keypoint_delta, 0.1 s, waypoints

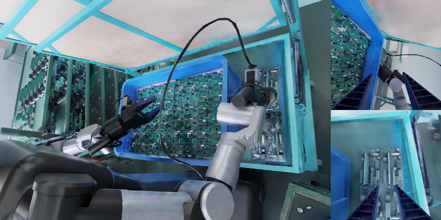R -131 784 298, 9 80 60, 99 1 -16, 35. L -457 531 245, 81 31 50, 26 -95 16, 63. Camera 839, -59 75 29, 78 62 0

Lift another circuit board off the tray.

R505505509496500503504500501 L499499501502497500499505498
